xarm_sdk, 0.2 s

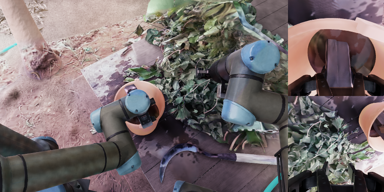R 447 -205 320, 41 11 -91, -8 99 9, 45. L 389 36 106, 34 0 -94, -46 87 -17, 50. Camera 12 14 949, 47 1 -88, 8 -100 3
right.set_servo_cartesian([447.0, -205.2, 320.0, 174.4, 24.5, -177.9])
right.set_gripper_position(438)
left.set_servo_cartesian([388.5, 36.2, 106.5, -169.7, 17.1, -148.9])
left.set_gripper_position(488)

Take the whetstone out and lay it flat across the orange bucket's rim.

right.set_gripper_position(442)
left.set_servo_cartesian([394.0, 39.5, 140.7, -170.2, 15.4, -149.9])
left.set_gripper_position(102)
